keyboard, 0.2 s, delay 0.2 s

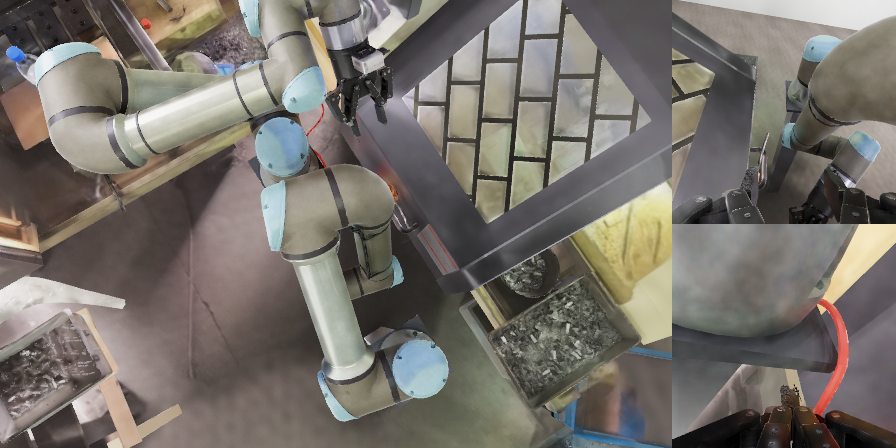R -9 1431 330, 11 58 80, 81 -52 26, 0. L 64 1034 368, 26 71 -66, -85 -16 -51, 56. Camera 1730, 0 99 16, 100 0 0

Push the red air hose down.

R> d1 r14 s20 k1 l1 L> x1
